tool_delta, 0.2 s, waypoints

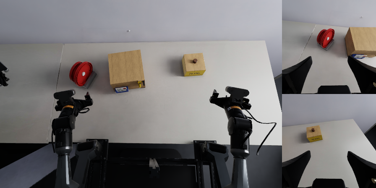R 355 777 240, 17 65 74, 98 -1 -22, 99. L -347 776 241, -15 66 74, 98 2 18, 98. Camera 1031, -5 95 30, 100 5 0

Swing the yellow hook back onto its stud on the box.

done
